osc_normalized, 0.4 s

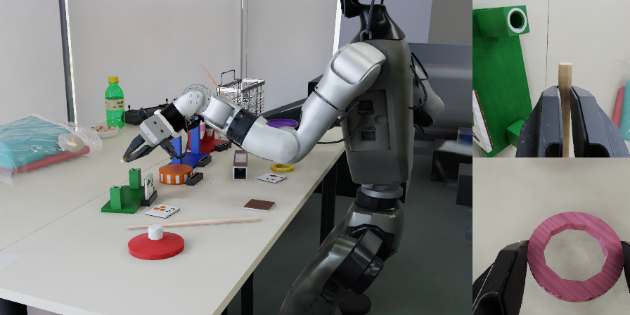R 181 -334 50, 76 -27 -59, -47 -85 -23, 55. L 414 255 98, 70 31 -65, 67 4 74, 7. Camera -159 1178 400, 34 -90 -27, -93 -35 0

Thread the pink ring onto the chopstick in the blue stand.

[0.027, 0.321, 0.125, 0.299, -0.025, 0.053, -0.06, 0.000, 0.000, 0.000, 0.000, 0.000, 0.000, 1.00]
